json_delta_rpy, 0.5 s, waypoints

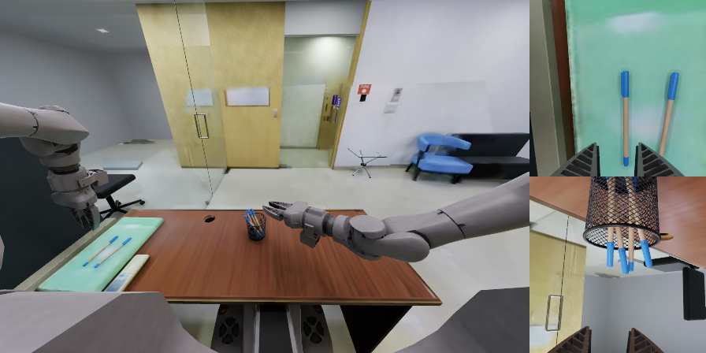R 244 10 205, 69 68 -26, -70 71 0, 29. L 193 690 164, 1 23 -97, -10 -97 -23, 29. Base. Camera -241 26 590, 89 0 -46, -1 -100 -1

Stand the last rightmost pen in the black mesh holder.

{"done": true}
